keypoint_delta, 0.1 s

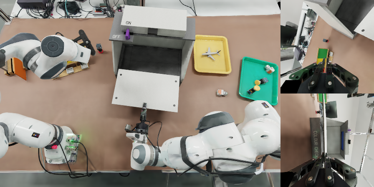R 17 911 260, 13 -1 99, -1 -100 -1, 5. L -335 722 501, -12 84 53, 44 52 -73, 6. Camera 1042, -1 94 35, 100 1 0

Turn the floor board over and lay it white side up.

R509510550498501499498510500 L502511514469505480473490504
